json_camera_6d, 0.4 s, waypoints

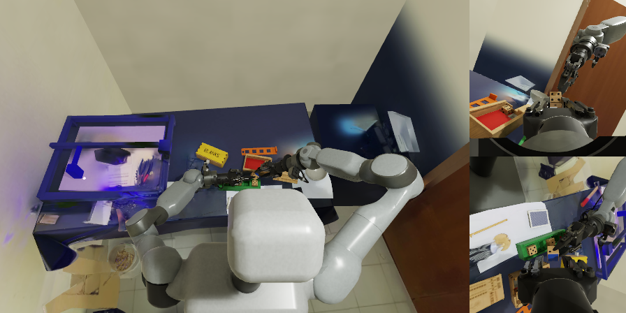R 117 83 1311, -62 27 74, -75 -50 -44, 45. L 87 90 1329, 99 -10 4, 9 58 -81, 27. Camera 1347, -1 -50 -86
{"right": {"position": [0.117, 0.083, 1.311], "rotation": [-0.249, 0.822, -0.512, -0.747, -0.499, -0.439], "gripper": 0.045}, "left": {"position": [0.087, 0.090, 1.329], "rotation": [-0.059, -0.808, -0.587, 0.088, 0.581, -0.809], "gripper": 0.027}}

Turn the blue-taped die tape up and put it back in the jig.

{"right": {"position": [0.104, 0.088, 1.323], "rotation": [-0.243, 0.823, -0.513, -0.749, -0.495, -0.440], "gripper": 0.000}, "left": {"position": [0.087, 0.091, 1.329], "rotation": [-0.057, -0.808, -0.586, 0.088, 0.580, -0.809], "gripper": 0.000}}
